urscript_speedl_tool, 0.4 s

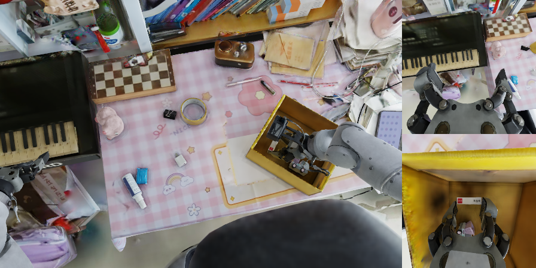R 238 986 252, -54 82 20, 48 11 87, 55. L -453 793 181, -6 59 81, 100 2 6, 121. Camera 1032, 0 96 28, 100 0 0

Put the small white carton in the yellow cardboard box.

speedl(in_tool([-0.013, 0.004, 0.020, 0.00, -0.01, 0.00]), a=5) # right
rq_move(214) # right
speedl(in_tool([0.000, 0.000, 0.000, 0.00, 0.00, 0.00]), a=5) # left
rq_move(0) # left
